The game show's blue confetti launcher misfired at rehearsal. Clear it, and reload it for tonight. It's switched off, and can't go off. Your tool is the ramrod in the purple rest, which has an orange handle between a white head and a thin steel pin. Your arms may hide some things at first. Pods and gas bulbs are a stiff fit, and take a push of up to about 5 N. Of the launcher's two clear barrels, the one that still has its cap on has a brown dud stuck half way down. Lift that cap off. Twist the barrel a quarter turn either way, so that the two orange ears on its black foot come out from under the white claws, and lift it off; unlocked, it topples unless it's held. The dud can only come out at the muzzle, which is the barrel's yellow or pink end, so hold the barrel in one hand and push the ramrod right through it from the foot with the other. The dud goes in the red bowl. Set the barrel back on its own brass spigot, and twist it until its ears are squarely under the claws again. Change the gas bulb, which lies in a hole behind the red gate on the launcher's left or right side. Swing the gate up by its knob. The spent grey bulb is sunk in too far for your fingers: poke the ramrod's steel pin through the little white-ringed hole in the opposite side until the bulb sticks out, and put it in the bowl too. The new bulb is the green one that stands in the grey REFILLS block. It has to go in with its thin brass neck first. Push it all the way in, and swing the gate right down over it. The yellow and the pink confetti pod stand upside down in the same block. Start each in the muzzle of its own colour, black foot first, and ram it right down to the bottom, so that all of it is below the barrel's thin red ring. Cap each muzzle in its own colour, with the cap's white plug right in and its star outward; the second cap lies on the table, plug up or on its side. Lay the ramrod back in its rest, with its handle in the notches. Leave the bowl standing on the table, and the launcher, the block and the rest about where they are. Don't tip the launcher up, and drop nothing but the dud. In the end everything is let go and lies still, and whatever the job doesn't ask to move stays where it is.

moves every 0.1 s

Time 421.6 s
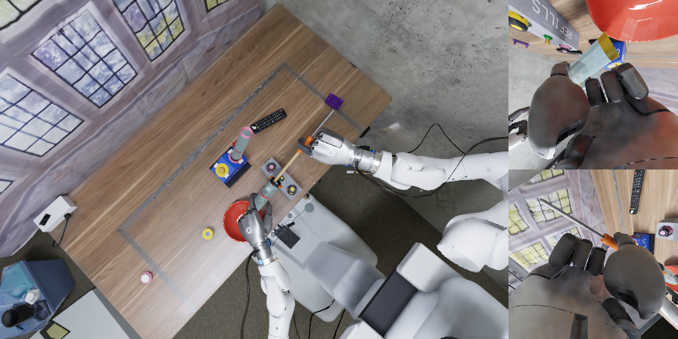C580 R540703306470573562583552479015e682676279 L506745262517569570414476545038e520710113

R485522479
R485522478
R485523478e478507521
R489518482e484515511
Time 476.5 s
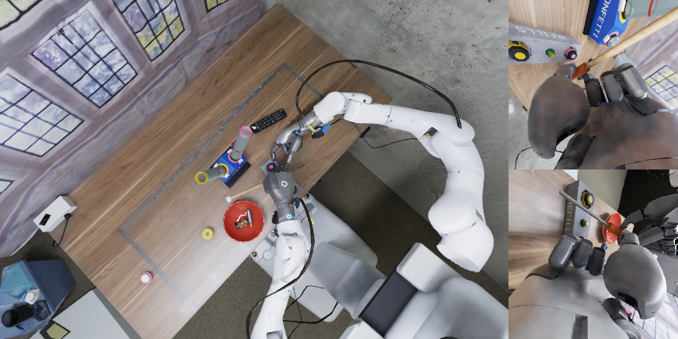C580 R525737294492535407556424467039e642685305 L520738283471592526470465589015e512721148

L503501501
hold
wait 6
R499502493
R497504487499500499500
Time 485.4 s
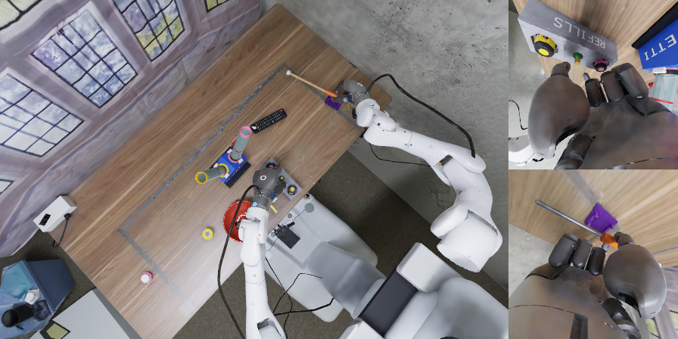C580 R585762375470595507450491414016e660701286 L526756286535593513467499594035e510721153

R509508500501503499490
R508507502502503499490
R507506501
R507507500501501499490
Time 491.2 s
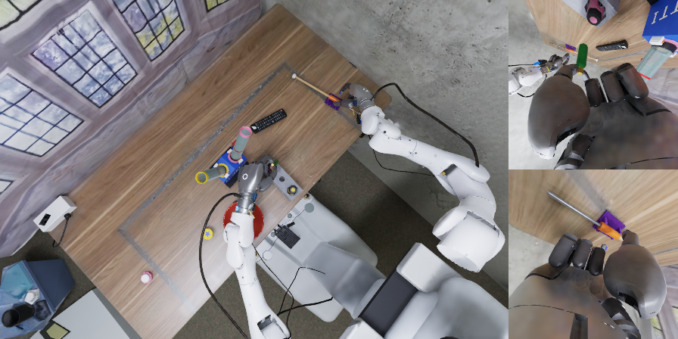C580 R589763372467593512450493414044e665703278 L517734295561565545452485586008e514723154

R483490481498489509500 L488497507509495487494
R482494480498489509500 L490498506507496488494
R483495480498489508500 L492499505506496489494
R481495479498489508500 L493500505505497492494
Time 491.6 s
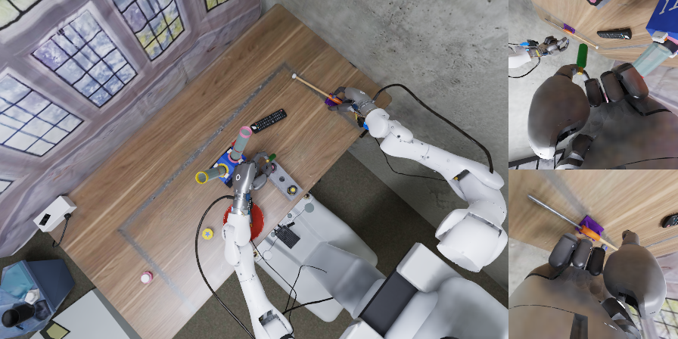C580 R581759365454589504466486407044e672700273 L512731298567550555445483582008e517724157

R481495480498489509500 L494499504505497493494
R481495480498489509500 L495499503504498494494
R482495481498489509500 L495497504504498494494
R482495481498489509500 L496498504503498496494
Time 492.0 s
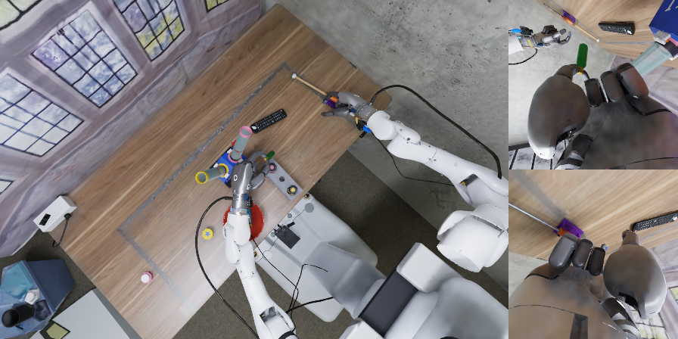C580 R572756358444583495481481404044e676699269 L511731299569542559442484579008e518724159

R483496482498490508500 L496497503503499497494
R483496482498490508500 L498498501
R481495482498489509500
R481495482498489509500
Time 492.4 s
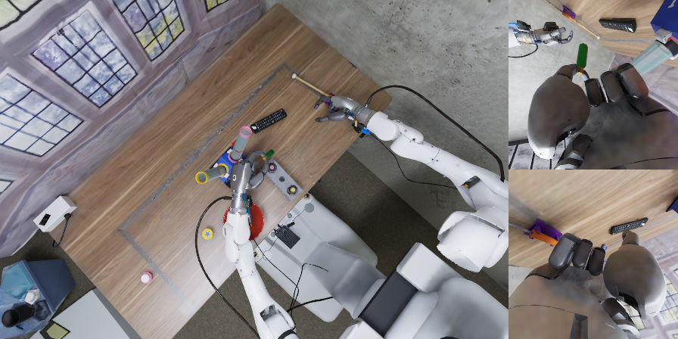C580 R563752350435574482502478402044e677699267 L510730300569539561441483579008e518724160

R482496483498489508500
R481496482498489508500
R480495483498489509500
R479494483498489509500
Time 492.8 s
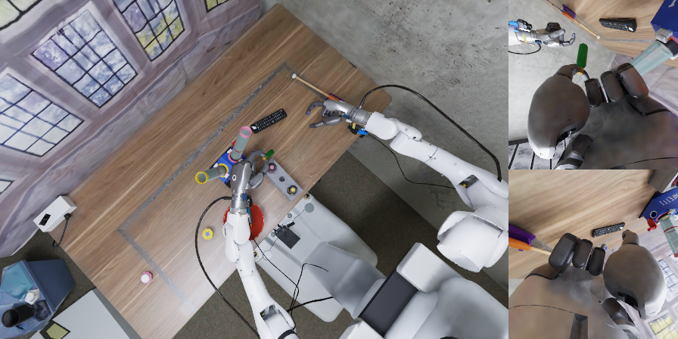C580 R555750343430565470520477405044e676701268 L510730300569538561440483578008e518724161

R479494483498490509500
R478493483498489509500
R478494483498489509500
R478494484498489509500
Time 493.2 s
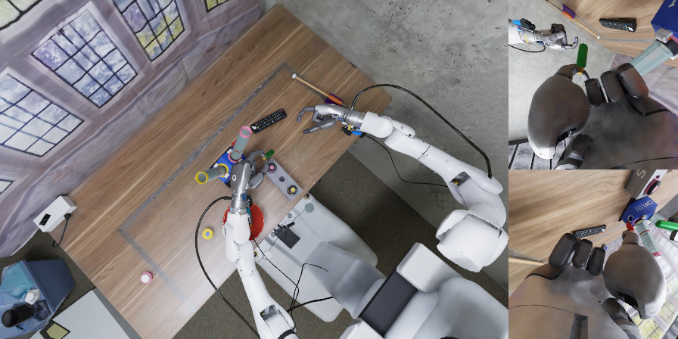C580 R546746335428555457538479410044e671704270 L510730300569538561440483578008e518724161

R478493483498489510500
R478493483498489510500
R477494484498489509500
R477493484499489509500
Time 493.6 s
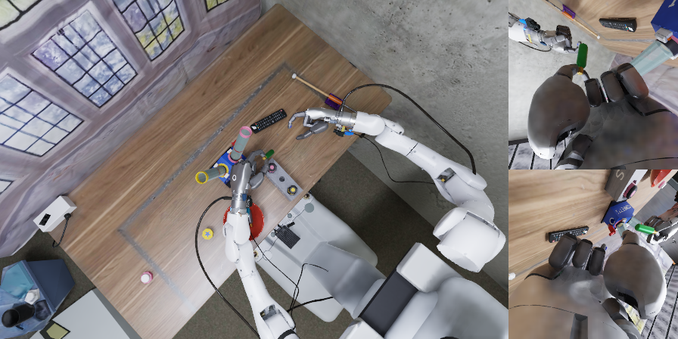C580 R538744328430545444554483418044e664708273 L510730300569538561440483578008e518724161

R476492484499489509500
R477493485498490509500
R478493486498490509500
R481494488499491507500
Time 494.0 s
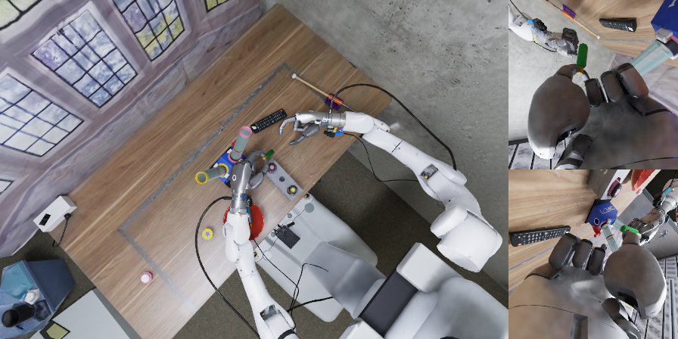C580 R529741321434535433568489427044e654713277 L510730300569538561440483578008e518724161

R483494490499493506500
R490496495499496504500
R492498495499497503500
R492497494499496503500
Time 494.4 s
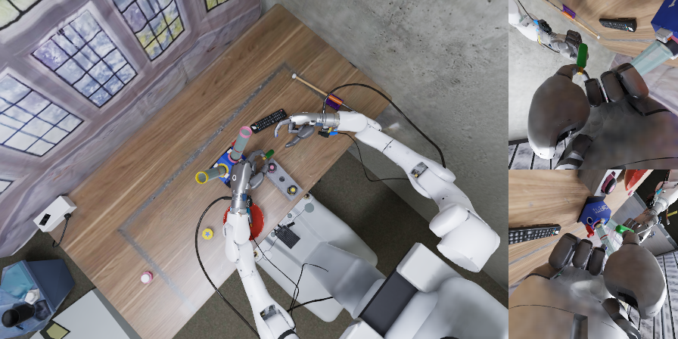C580 R526739319436532430572491431044e647715279 L510730300569538561440483578008e518724161

R493497494499497503500
R494498497500498503500
R495498496500497503500
R495498496499497502500
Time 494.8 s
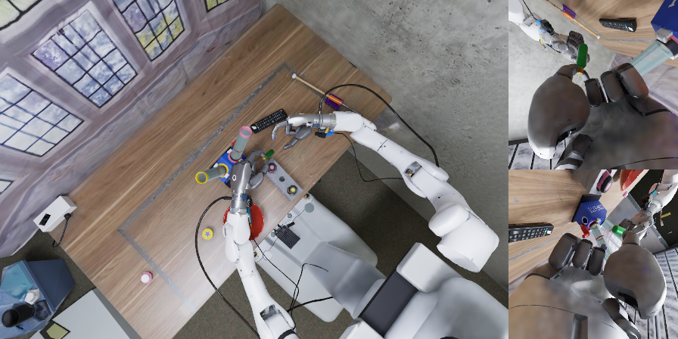C580 R523738316439529426576494435044e643716279 L510730300569538561440483578008e518724161

R495498497499498502500
R495498496500498502500
R494499496500498502500
R495498497499498502500
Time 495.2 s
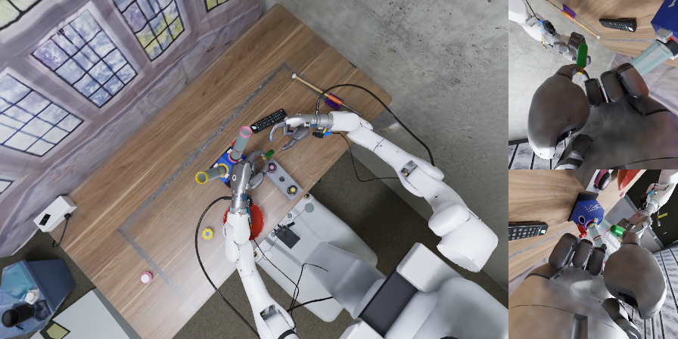C580 R521738315440527425578496437044e640717280 L510730300569538561440483578008e518724161

R497499498
hold
hold
hold
R496502494
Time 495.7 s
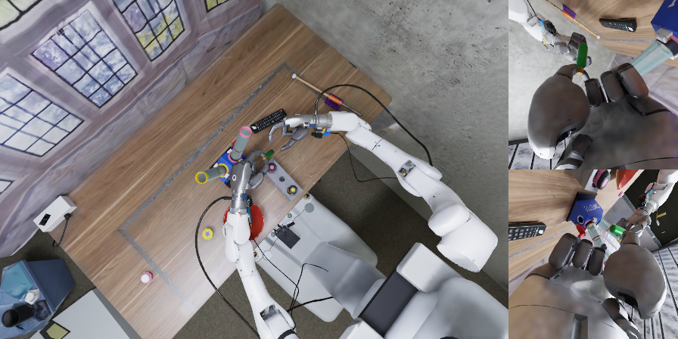C580 R520738315441526424578496438044e638717280 L510730300569538561440483578008e518724161

R493505489
R492506486
R493506488
R496503493
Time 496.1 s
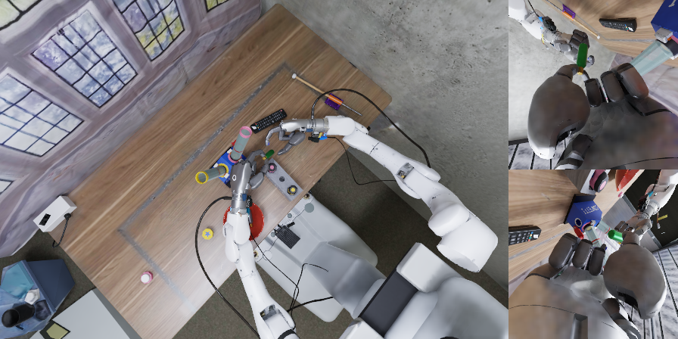C580 R518739311441526424578496438044e638718279 L510730300569538561440483578008e518724161

R496503494
R496503494
R497503494
R497503495
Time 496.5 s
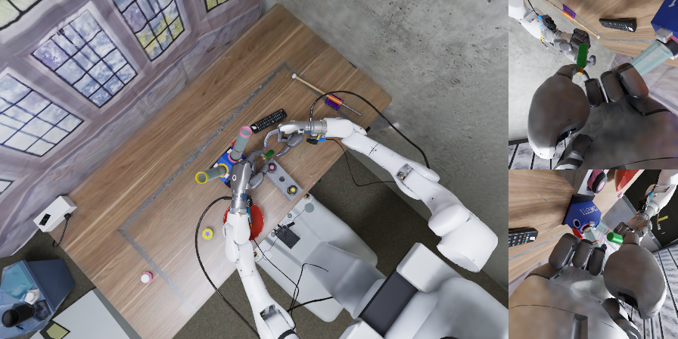C580 R516740309441526424578496438044e638719278 L510730300569538561440483578008e518724161

R497503494
R497503493
R497503494
R498503496500499500460
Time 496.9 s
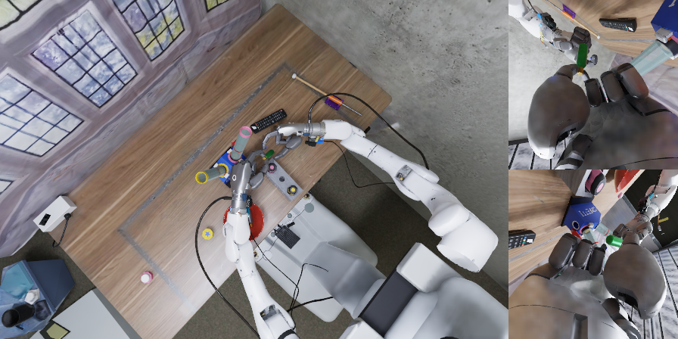C580 R515740307441526424578496438032e637719277 L510730300569538561440483578008e518724161

R499501498500499500460
R500500500500500500481
R500500500500500500486
R500500500500500500486
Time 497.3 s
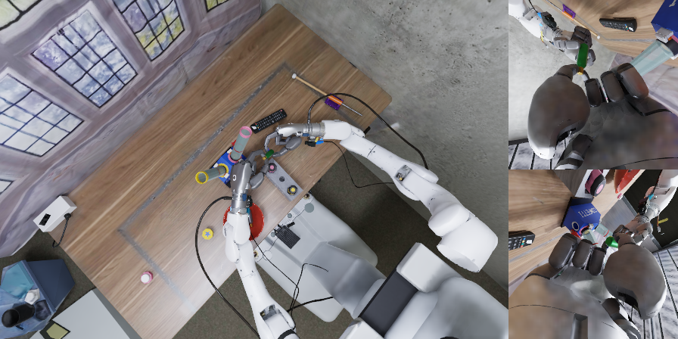C580 R515741307441526423579496438017e637719277 L510730300569538561440483578008e518724161

R500500500500500500486
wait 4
L500500500500500500529
L500500500500500500529
L500500500500500500520
hold
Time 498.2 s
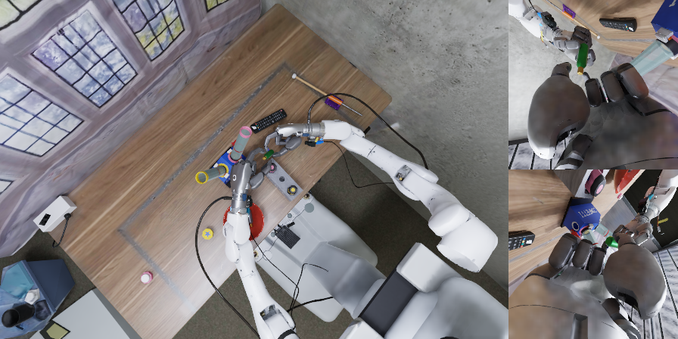C580 R515741307441526423579496438017e637719277 L510730300569538561440483578031e518724160

hold
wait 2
L493497495
L487493489
R502502507501500497490 L483492486
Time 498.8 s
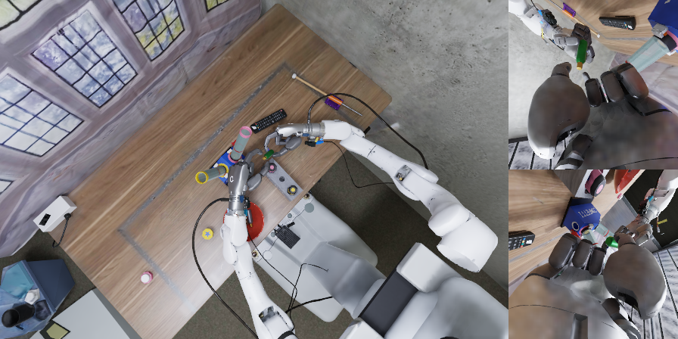C580 R515741307441526423579496438017e637719278 L507728298570538561440483578031e517724159

R504503514502499494490 L484493486
R498508518504498488490 L491498491
R490513518506497485490 L497502495
R486516516506496483490 L503508497496501503525
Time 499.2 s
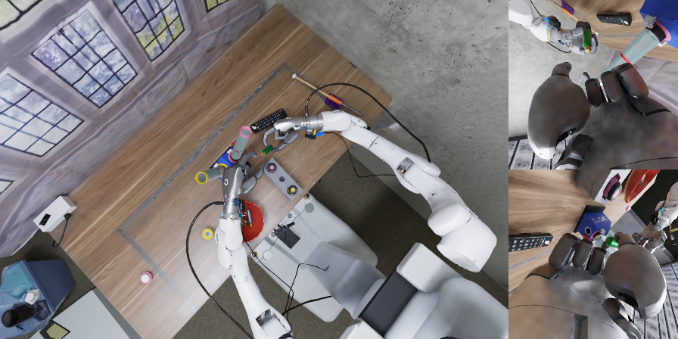C580 R514747313450541424579485440017e636715284 L503726296569539561440483578038e515723157

R485516516506496483490 L505511497493503507525
R486516517506496482490 L507515498490504511513
R485516517506496482490 L508516499489506514500
R485515517506496483490 L508514500489506516500
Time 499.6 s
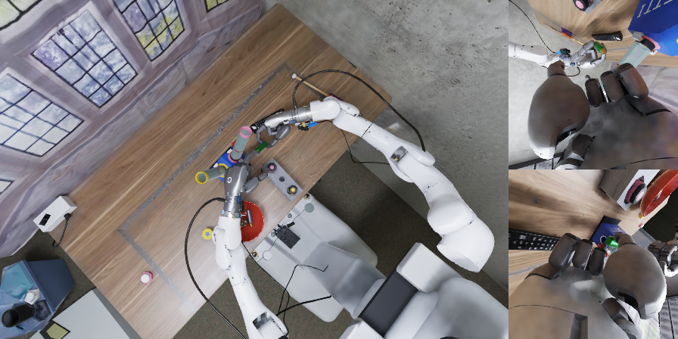C580 R509755319467558425576469443017e628709292 L506733295565557550448486584055e512721156

R484515517506496483490 L507514500488506516500
R485515516506497483490 L508513500488506515500
R485513515505497485490 L508513500489506515500
R487511513504497487490 L508513501489506516500
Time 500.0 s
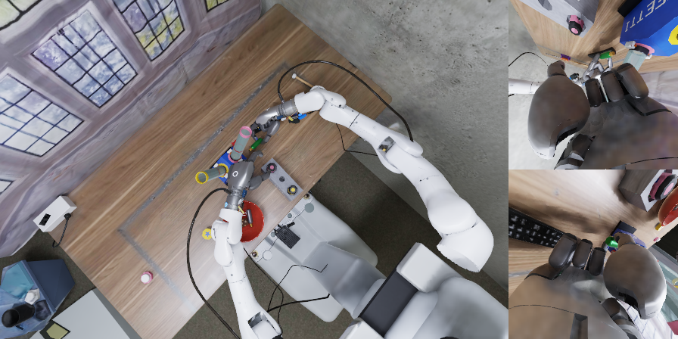C580 R504762325485569429570457443017e615703298 L508739295554577534457491590055e507718158

R488510512504498488490 L508514501488507516500
R490508510504498490490 L508513501489506514500
R492506509503498492490 L507513501490505513500
R492505505502499494490 L508515501493504510500
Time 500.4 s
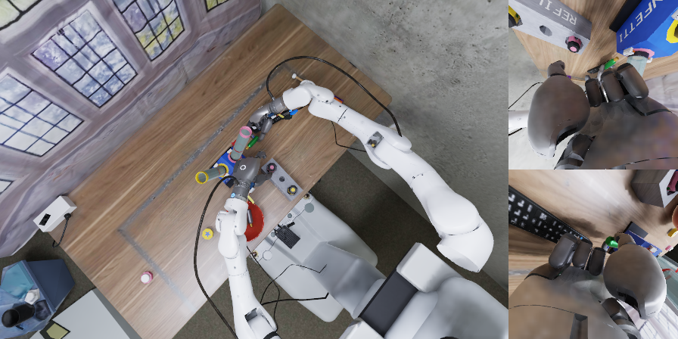C580 R501766328496573432566451443017e605699300 L510745295541589519464497593055e503716162

R492503502501499495490 L508515502496503506500
R495502499501499497490 L506510500497502503500
R496500499 L504511500
R496500498 L503511501
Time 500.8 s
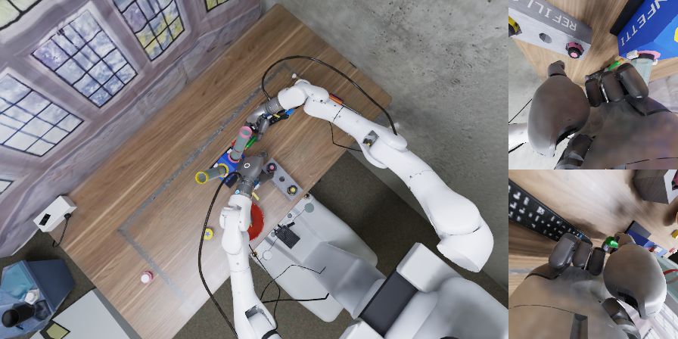C580 R499767328500574433564449443017e600697300 L512750296536592514466499594055e502715164

R496500498 L504509500499501501500
R496500497 L504509499
R496499497 L504509500
R496499497 L503507500
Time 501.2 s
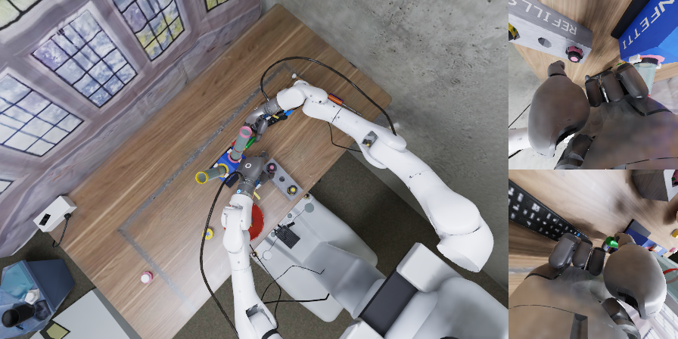C580 R498767327500574433564449443017e600697300 L513752296536593513467500594055e503715164

R498501498 L503507500
R499502499 L503508500
L504509499
L505509499
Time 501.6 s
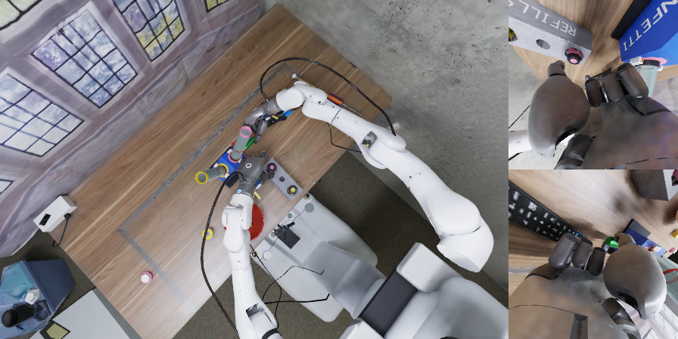C580 R498767327500574433564449443017e600697300 L513754296535593513467499594055e503715165

L504507498
L504506498
L503505498
L504504498
L504504498
L504504498
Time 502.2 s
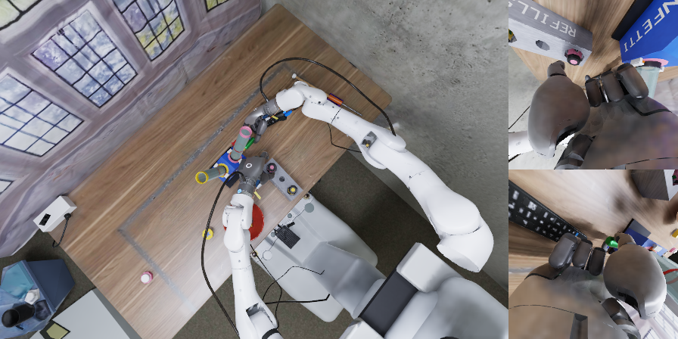C580 R498767327500574433564449443017e600697300 L513755296535593513467499594055e503716165

L503503498
L502502498
hold
hold
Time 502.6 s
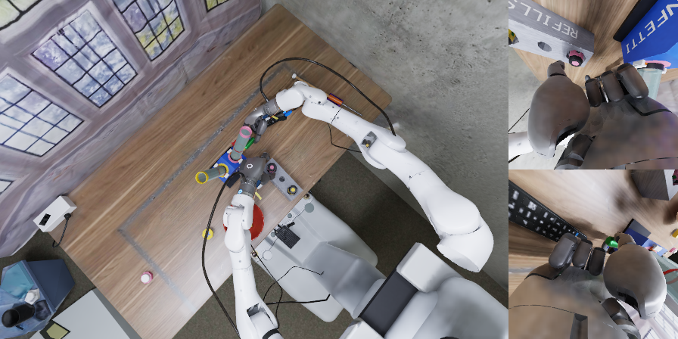C580 R498767327500574433564449443017e600697300 L514756296536593513467500594055e504716164

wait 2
R499500497500503500490 L503509501
R497500495499505500490 L506517501
R496501491 L509522501
R495500491 L510521501
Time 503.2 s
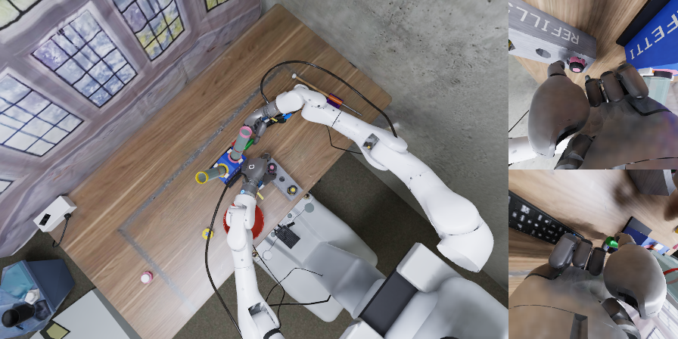C580 R497767325497574433562448441017e602699299 L516760296535593513467499594055e505717165

R493499491 L506513501499500500460
R492500491 L503506500499500500460
R492501489 L501501501500500500468
R491501487 L500500501500500500474
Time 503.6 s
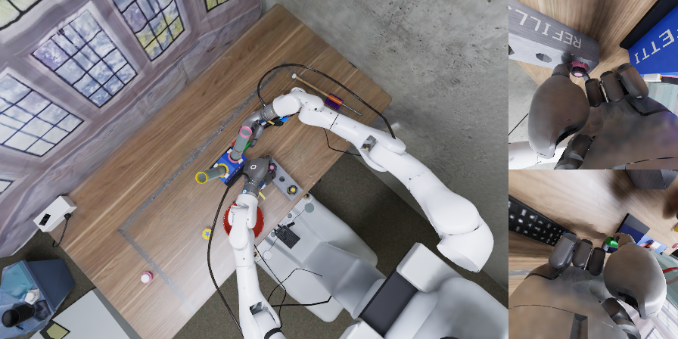C580 R493767322496574433562448440017e601700298 L517763296535593513467500595029e506717165

R491500488 L500500501500500500474
R492500489 L500500500500500500474
R493501491 L500492500
R491500489 L499484500
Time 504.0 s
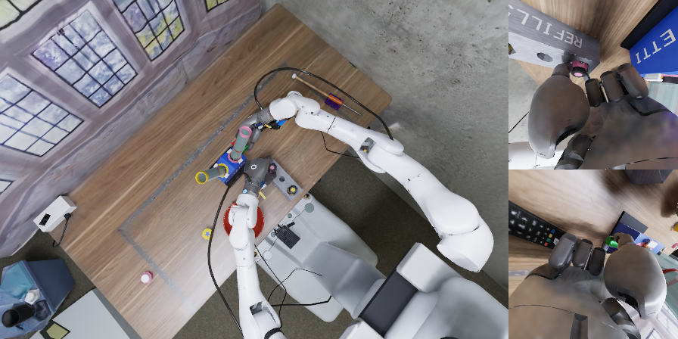C580 R490767318497574433562448441017e600701297 L518762296535593512467500595029e506717165

R493500491 L499479501
R497500496 L497479501
R499500497 L497481501
R499500497 L496484502
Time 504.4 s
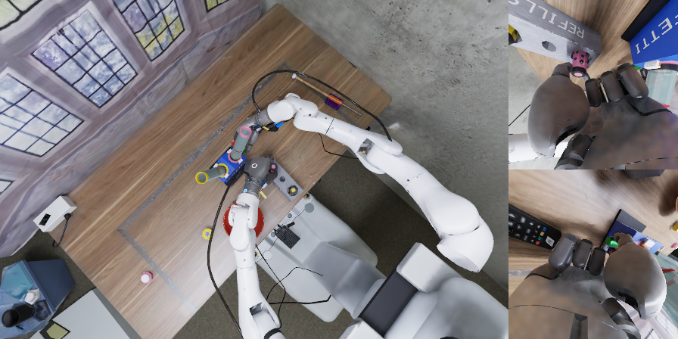C580 R489767317497574432562448441017e599701297 L518757296536593512468501595029e505717165

R499501498 L496488502
R499500497 L495488502
R498500497 L495487502
R498500497 L494486502
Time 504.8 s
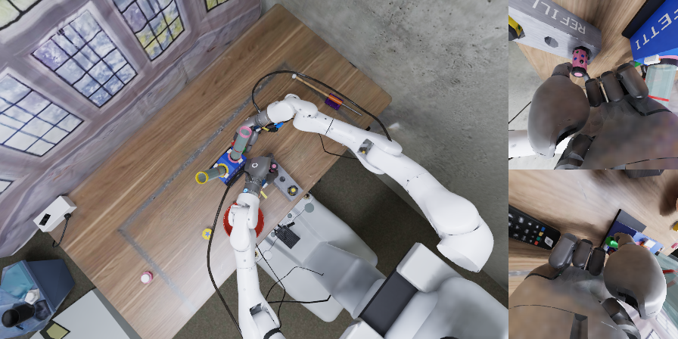C580 R489767316497574433562448440017e599701296 L519754296536593512468501595029e505717165

R498500496 L494486502
R498500496 L494488502
R498500496 L495491502
R498500497 L495493502
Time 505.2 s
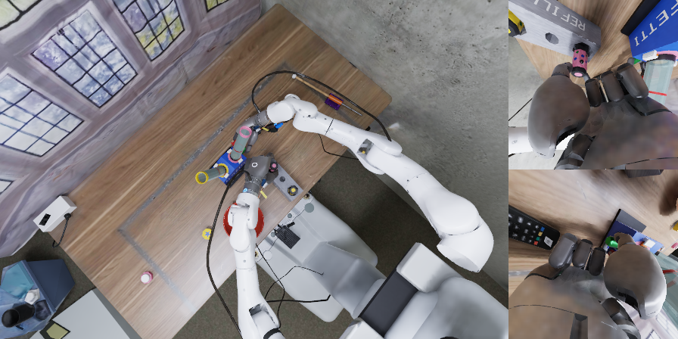C580 R488767316497574433561448440017e599701296 L519752296536593512468501595029e505717165

R498500497 L495494502
R499500497 L495495502
R499500498 L495495502
L496496502
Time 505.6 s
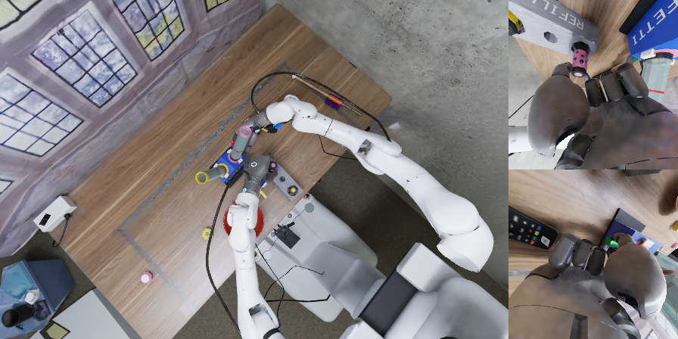C580 R488767315497574433562449441017e599701296 L518751296535593512467500595029e504716165

L498497501
hold
hold
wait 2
R501500500500500500536 L497498498501497496490
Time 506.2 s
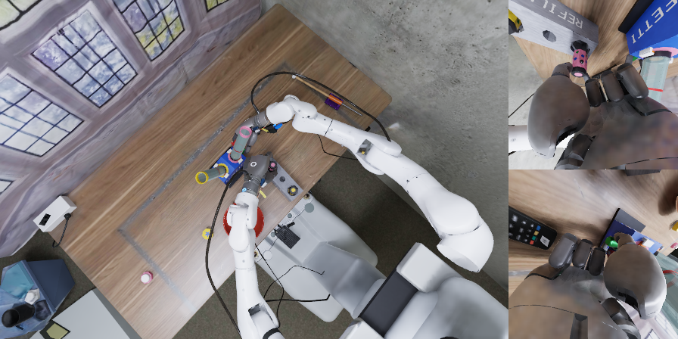C580 R488767315497574433562449441017e599701296 L517751297535593513467500595029e504716165

R501500500500500500536 L495496496502495492490
R501500501500500500526 L492498493504493487490
L492500490504492483490
R507500508 L490502488504491482490
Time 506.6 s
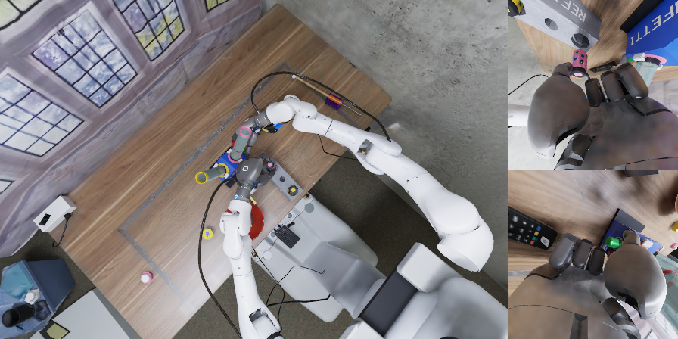C580 R488767315497574432562449441047e599701296 L514746295551583523458500591029e507718160

R514500517 L490502488504490483490
R514503525503501502500 L491501488504490483490
R508504526506501505500 L491501488504491482490
R499506525509501509500 L491501488504491482490
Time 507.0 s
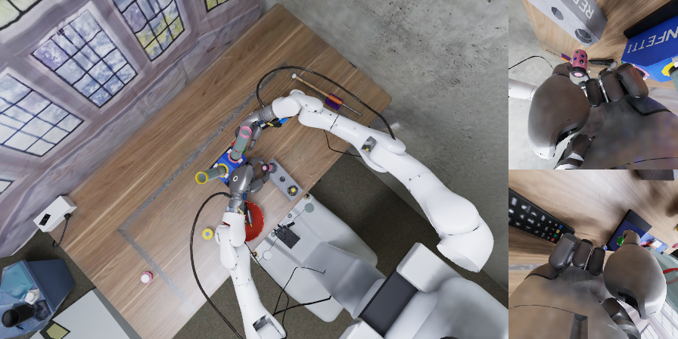C580 R491767323492577437565456439047e602701298 L509743292565567536448505585029e512721154

R496510525510501511500 L492501489504491482490
R494509512507501507500 L493500490504491482490
R493507501504501503500 L492500490504490482490
R491503493 L492500490504490482490
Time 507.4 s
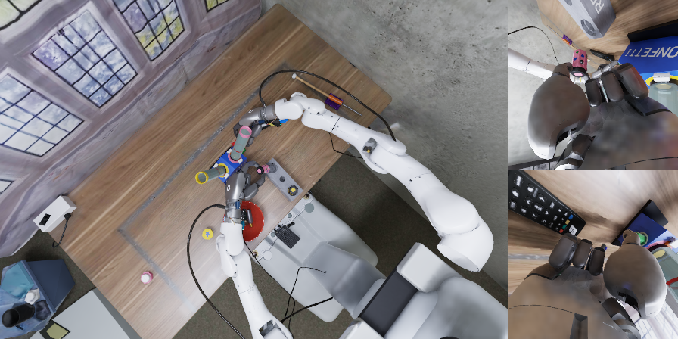C580 R488770327485581443568467435047e603702297 L505740289573547549439512579029e518724149

R491501491 L493501489504491482490
R492501491 L493500490505491482490
R491500491 L492500490505490482490
R491500490 L493500490504490482490
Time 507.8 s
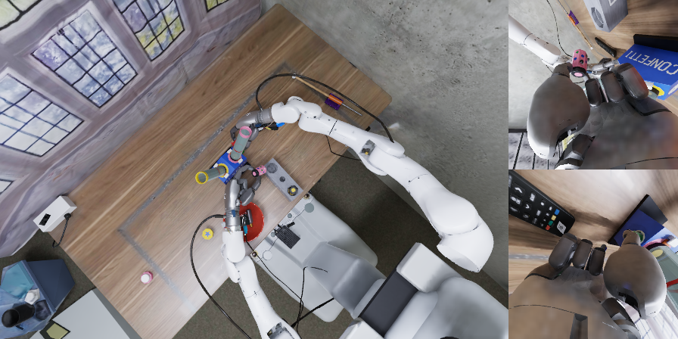C580 R485770324485581443568467434047e602703296 L500737286575525562434521572029e526727146

R491500490 L493500489504491482490
R491501490 L494499490505491482490
R491501490 L493499490505490482490
R495501493 L493499490504491482490
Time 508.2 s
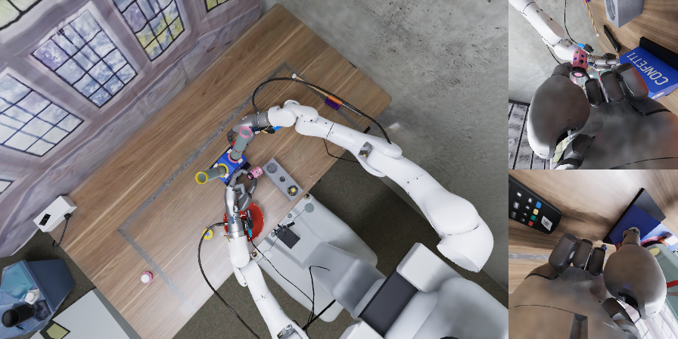C580 R482770320485581443568467434047e601704295 L496734283570502572432532565029e535728145

R498501497 L493498490504491482490
R506501506 L493498490504491483490
R512501513 L494499491504491483490
R517500521501500501500 L495500492504492485490
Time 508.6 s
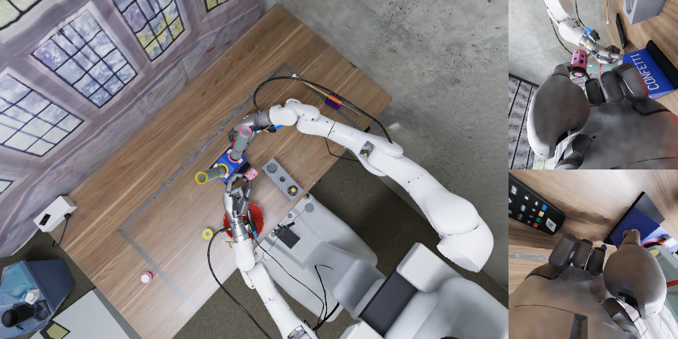C580 R484770322485581443569468435047e602703295 L492732280559482579433543560029e544729144

R517498525 L496500492503493487490
R505490523506500505460 L497501493502494489490
R493482521511500508460 L498501494502495490490
R486476516514499511484 L499501495502496492490
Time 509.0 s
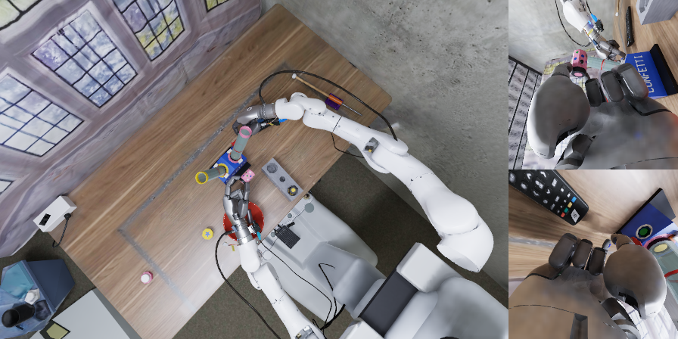C580 R485765331478585452571480433005e604702297 L490730278550471582435550557029e550730144

R486479513513498510500 L499502495501497494490
R492487509508499507500 L500503496501498496490
R493489508507499505500 L501504498
R493489509507499505500 L502504498
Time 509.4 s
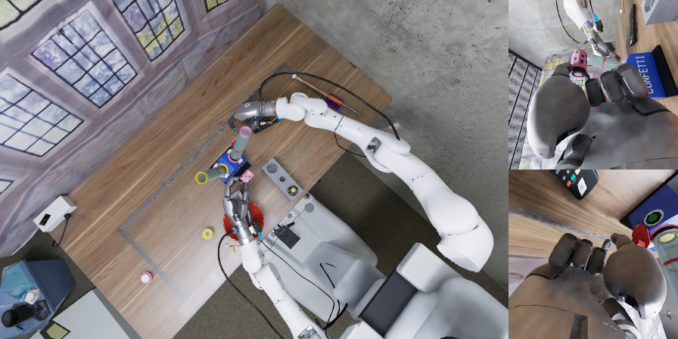C580 R481760334470587462574496433005e606702298 L490729277547468582435551557029e551730144

R493489508507499505500 L502505498
R494490508506500504500 L502504498
R496492507505500504500 L502504498
R496493505504500503500 L501503499
